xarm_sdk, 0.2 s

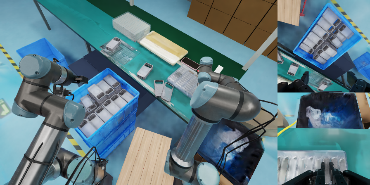R 561 -454 56, -24 -24 -94, -73 68 1, 13. L 373 356 420, 48 -2 -88, 2 100 -1, 88. Camera -82 48 1039, 55 0 -84, 3 -100 3
right.set_servo_cartesian([560.7, -454.2, 56.1, 179.2, -20.1, -132.7])
right.set_gripper_position(122)
left.set_servo_cartesian([372.6, 356.1, 420.5, -179.3, 28.9, 179.1])
left.set_gripper_position(849)

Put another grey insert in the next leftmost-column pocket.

right.set_servo_cartesian([562.5, -454.8, 69.4, 179.5, -20.0, -132.8])
right.set_gripper_position(117)
left.set_servo_cartesian([372.6, 356.2, 420.5, -179.3, 28.9, 179.1])
left.set_gripper_position(850)
